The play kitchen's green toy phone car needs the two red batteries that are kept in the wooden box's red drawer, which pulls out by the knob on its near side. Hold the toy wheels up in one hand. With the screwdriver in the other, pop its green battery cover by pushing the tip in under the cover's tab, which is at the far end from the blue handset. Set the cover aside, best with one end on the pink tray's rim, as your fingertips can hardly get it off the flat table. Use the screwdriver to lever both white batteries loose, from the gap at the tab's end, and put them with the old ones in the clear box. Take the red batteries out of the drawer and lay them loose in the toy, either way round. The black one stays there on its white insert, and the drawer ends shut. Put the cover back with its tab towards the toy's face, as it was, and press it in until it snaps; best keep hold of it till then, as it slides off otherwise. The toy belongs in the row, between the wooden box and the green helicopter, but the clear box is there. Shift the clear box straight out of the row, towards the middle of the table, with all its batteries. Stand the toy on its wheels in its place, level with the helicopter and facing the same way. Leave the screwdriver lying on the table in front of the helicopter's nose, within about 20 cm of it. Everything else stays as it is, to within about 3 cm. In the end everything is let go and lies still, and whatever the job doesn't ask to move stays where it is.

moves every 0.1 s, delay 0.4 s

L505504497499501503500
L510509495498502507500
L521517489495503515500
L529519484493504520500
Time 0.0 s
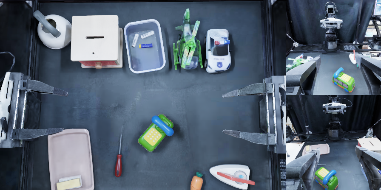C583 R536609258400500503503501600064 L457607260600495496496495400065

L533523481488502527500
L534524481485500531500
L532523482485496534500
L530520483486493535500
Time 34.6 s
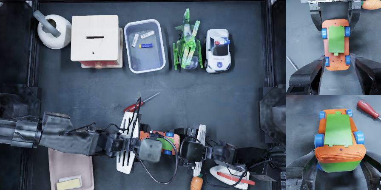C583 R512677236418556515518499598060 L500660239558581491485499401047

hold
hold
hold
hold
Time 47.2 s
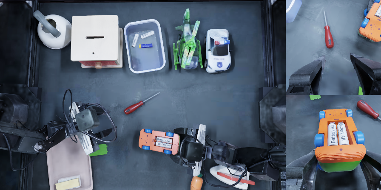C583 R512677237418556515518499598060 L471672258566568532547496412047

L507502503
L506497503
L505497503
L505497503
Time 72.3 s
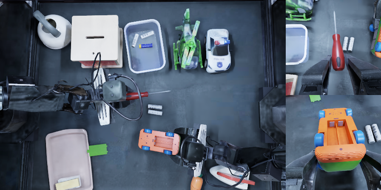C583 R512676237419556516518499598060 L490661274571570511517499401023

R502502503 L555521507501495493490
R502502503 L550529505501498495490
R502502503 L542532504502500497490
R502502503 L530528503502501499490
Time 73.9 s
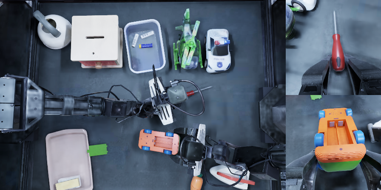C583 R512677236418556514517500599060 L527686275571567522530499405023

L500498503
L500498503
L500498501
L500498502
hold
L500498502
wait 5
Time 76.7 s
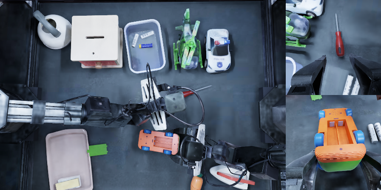C583 R511677236418555514517500599060 L515671273557577530523520405043

R501502500 L476492484483508512500
R501502500 L486497487489505506500
R501502500 L493504491493502503500
R501502500 L498505496497500501500
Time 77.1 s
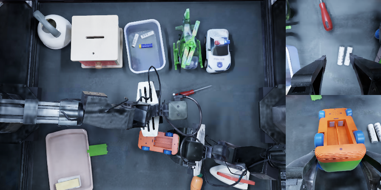C583 R511677236418555514517500599060 L504671266532594511503510401043

R501502500 L499504498
R501503500 L500503499
R501503500 L501502499
L501502499
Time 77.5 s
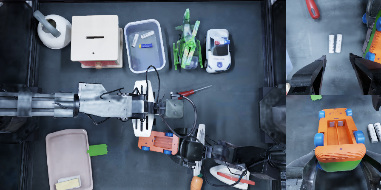C583 R511677236418555514517500599060 L500670263527596500498500400043

R501502500 L501502499
R501502500 L501502500
R501502500 L500502500
R501502500
R501502500 L499502500
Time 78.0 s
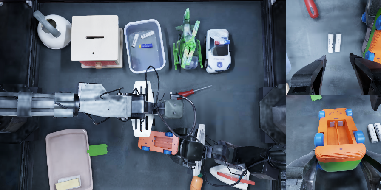C583 R511677236418555514517500599060 L500670263527596500498500400043

R501502500 L499502500
R501502500
R501502500 L500502500
R501502500
hold
L501507501500503500500
R501502500 L501515502500506500500
R501502500 L502523504500509500500
R501502500 L503527504500511500500
R501502500 L504527502499507501500
L504525501
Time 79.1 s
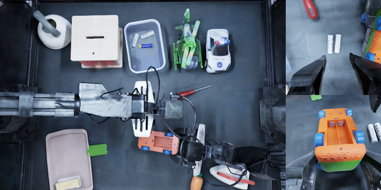C583 R511677236418555514517500599060 L501673263528596498493500400043

L505520500
L506515499
R501502500 L506511500
R501502500 L506508500
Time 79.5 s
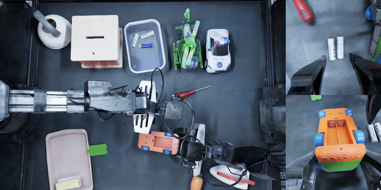C583 R511677236418555514517500599060 L501682264527596496486500401043

R501502500 L506503500
R501502500 L505499500
R501502500 L504499500
L504499500
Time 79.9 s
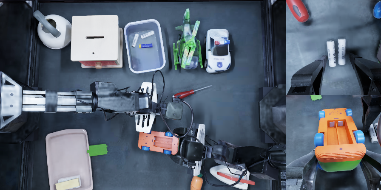C583 R511677236418555514517500599060 L502688264526597496486499401043

R501502500 L503498500
R501502500 L502498500
R501502500
R501502500
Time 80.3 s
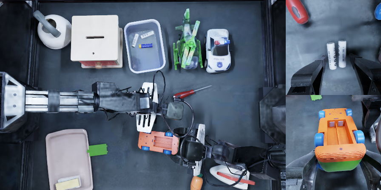C583 R511677236418555514517500599060 L503688264526596496486500401043

hold
R501502500
R501502500 L499500500500500500460
R501502500 L499500500500500500460
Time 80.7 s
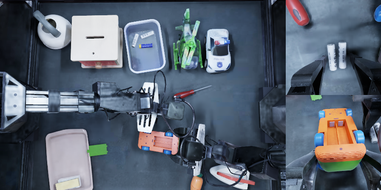C583 R511677236418555514517500599060 L503687264527596496486500401043

R501502500 L500500500500500500471
R501502500 L500500500500500500475
R501502500 L500500500500500500475
R501502500 L500500499500501500475
R501502500 L499492500
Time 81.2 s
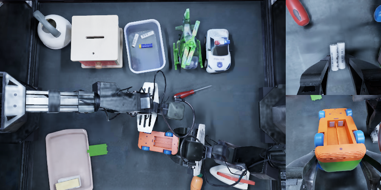C583 R511677236418555514517500599060 L503687264527596496486500401026

R501502500 L499484500
R501502500 L500465501500498499490
R501502500 L503447502500497498490
R501502500 L503442512501496497490
R501502500 L500447521500494498490
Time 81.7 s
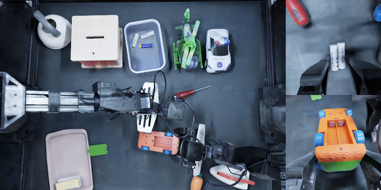C583 R511677236418555514517500599060 L502687264525597495485499401026

R501502500 L496461541500490498490
R501502500 L494472555500487498490
R501502500 L492480567501485498490
R501502500 L492482572501484498490
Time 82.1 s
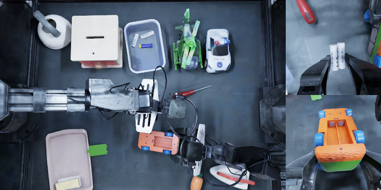C583 R511677236418555514517500599060 L502671268525597497490499401026

R501502500 L492487567501488498490
R501502500 L493490561500492498490
R501502500 L495506545500496499490
R501502500 L496521534
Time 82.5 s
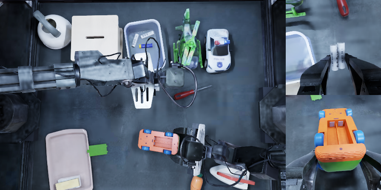C583 R511677236418555514517500599060 L499667288526597501506500400026

R501502500 L499537518
R501502500 L500545507
R501502500 L499543500
R501502500 L498535498
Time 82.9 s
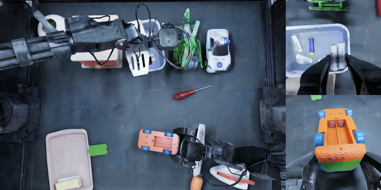C583 R511677236418555514517500599060 L496667307527596504513500401026

R501502500 L498525498
R501502500 L497519498
R501502500 L497512498
R501502500 L497507498
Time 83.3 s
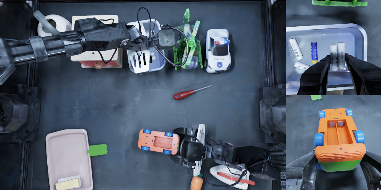C583 R511677236418555514517500599060 L497680309528596504513500401026

R501502500 L497505498
R501502500 L497504498
R501502500 L498503499
R501502500
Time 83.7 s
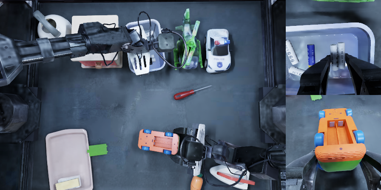C583 R511677236418555514517500599060 L497684309528596504513500401026

R501502500
R501502500
R501502500
R501502500
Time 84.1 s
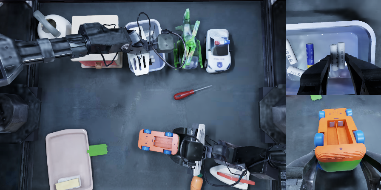C583 R511677236418555514517500599060 L497685308527596504513500401026

R501502500
R501502500 L500500500500500500515
R501502500 L500500500500500500515
R501502500 L500500500500500500512
R501502500
R501502500
R501502500
R501502500
R501502500 L500491500
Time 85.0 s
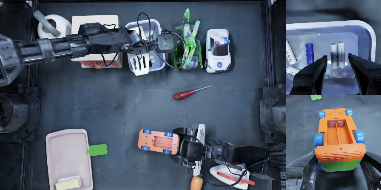C583 R511677236418555514517500599060 L497685308527596504513500401039

R501502500 L500482500
R501502500 L501465500
R501502500 L505447502
R501502500 L505440500503494495500
R501502500 L504441494504489494500
R501502500 L501451482504481495500
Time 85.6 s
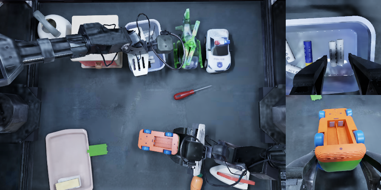C583 R511677236418555514517500599060 L495682307524597502512499401039

R501502500 L497461468503477498500
R501502500 L493474460504471500500
R501502500 L491482460506466500500
R501502500 L488489465508463498500
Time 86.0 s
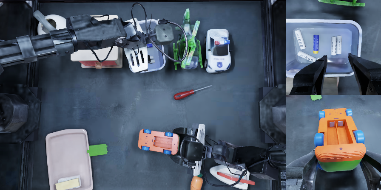C583 R511677236418555514517500599060 L495667307527596508528500404039

R501502500 L486491469510462497500
R501502500 L480493476512463494500
R501502500 L474495482514464493500
R501502500 L467497492516466491500
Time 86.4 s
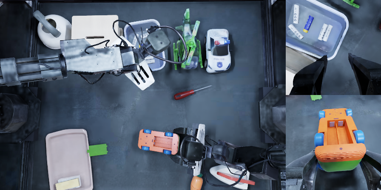C583 R511677236418555514517500599060 L491662292519596521567503426039

R501502500 L461499500516467491500
R501502500 L458500507515474492500
R501502500 L457502510513480495500
R501502500 L459502510509489497500
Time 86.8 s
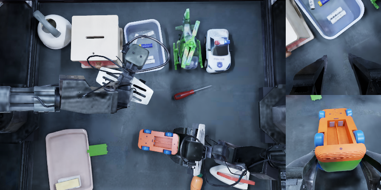C583 R511677236418555514517500599060 L482663285510591541595504468039

R501502500 L460503510506495499500
R501502500 L469502508503499500500
R501502500 L476502506
R501502500 L487500504
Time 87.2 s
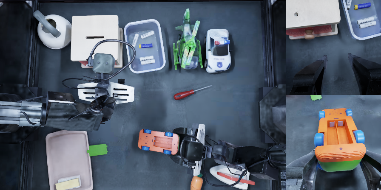C583 R511677236418555514517500599060 L467665287502584555600500497039

R501502500 L494498503
R501502500 L497498503
R501502500 L499498503
R501502500 L499498503
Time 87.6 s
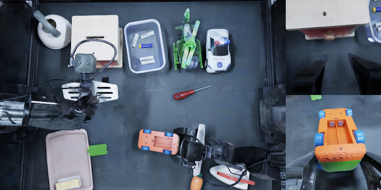C583 R511677236418555514517500599060 L458666288501583556600500498039

R501502500 L499498503
R501502500 L499498502
R501502500 L499499502
R501502500
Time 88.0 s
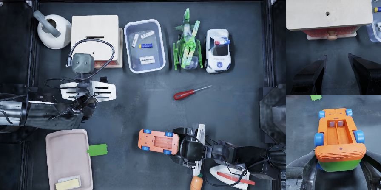C583 R511677236418555514517500599060 L458666289501583556600500498039

R501502499
R501502500
R501502500
R501502500 L498504506500500500506
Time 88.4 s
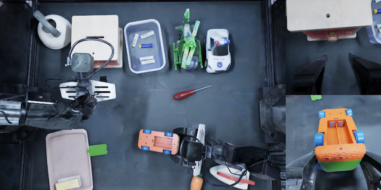C583 R511677236418555514517500599060 L458666289501582557600500498039

R501502500 L497508512500500500506
R501502500 L496514519
R501502500 L495520523
R501502500 L496523520
R501502500 L498523515
R501502500 L499519510
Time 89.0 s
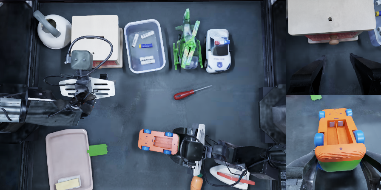C583 R511677236418555514517500599060 L457668293502582557600499498045

R501502500 L500516508
R501502500 L500511504
R501502500 L500507501
R501502500 L499504500
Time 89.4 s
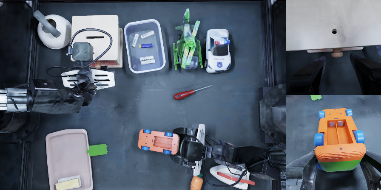C583 R511677236418555514517500599060 L456674300502582557600499499045

R501502500 L499504500
R501502500 L500504499
R501502500 L500503500
R501502500
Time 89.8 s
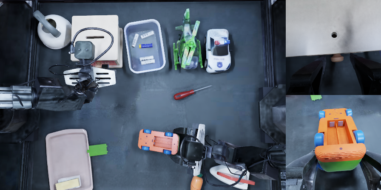C583 R511677236418555514517500599060 L456676300502582557600499498045

R501502500
R501502500
R501502500
R501502500
R501502500 L500500500500500500460
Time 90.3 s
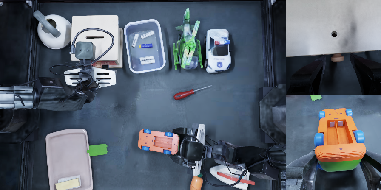C583 R511677236418555514517500599060 L456677300501582557600500498045

R501502499 L500500500500500500460
R501502500 L500499500500500500469
R501502500 L500499500500500500478
R501502500 L501499500500500499477
R501502500 L501499500500500499477
R501502500 L500500491
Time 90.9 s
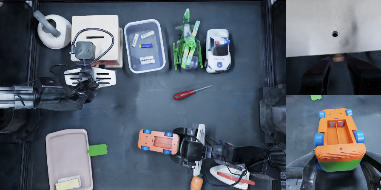C583 R511677236418555514517500599060 L456677300501582557600500498024

R501502500 L500500483
R501502500 L500500471
R501502500 L501500463
R501502500 L501500460
R501502500 L501501459
R501502500 L501501461
R501502500 L501501463
